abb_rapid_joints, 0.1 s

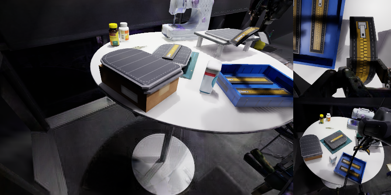R joints -5 7 -8 -122 2 128 98, 540 -129 165, 0 -3 -100, 93 -37 1, 43. Camera 289 508 273, 64 -44 -63, -54 -84 4
MoveAbsJ [-5.1,6.7,-8.2,-122.3,2.4,127.9,98.2], vmax, fine, tool0;
g_MoveTo 43.4;

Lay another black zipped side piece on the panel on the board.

MoveAbsJ [-7.2,14.9,-8.3,-111.2,5.2,124.1,91.3], vmax, fine, tool0;
g_MoveTo 2.9;
